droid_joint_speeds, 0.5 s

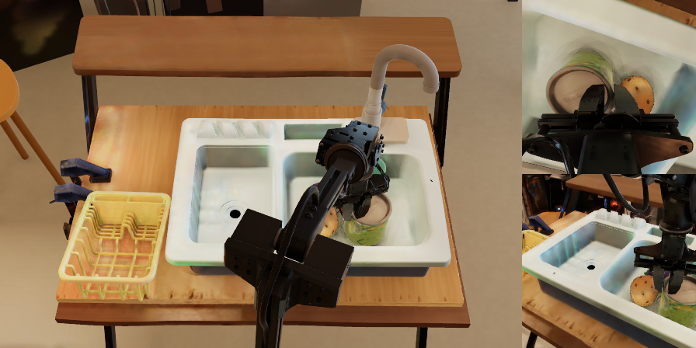R joints -25 3 19 -1 64 -41, 276 -136 92, 2 -2 -100, -26 96 -2, 9. Camera -229 -3 847, 60 -1 -80, -3 -100 -1

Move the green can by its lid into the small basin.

[0.14, -0.20, -0.26, -0.01, 0.52, 0.13, 1.00]
